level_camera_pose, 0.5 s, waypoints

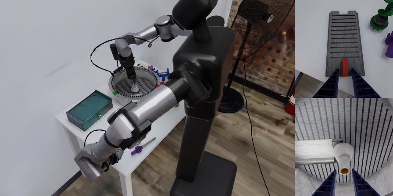R -83 942 1128, 12 99 6, -28 -2 96, 30. L -174 1013 628, 21 71 67, 96 -1 -29, 26. Camera 1044, 0 70 72, 100 -1 0
R479735532512599506472498596030 L457753407521571567596499471026

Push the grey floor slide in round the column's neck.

R479735532512599506473498596030 L457755408521570568596499471000
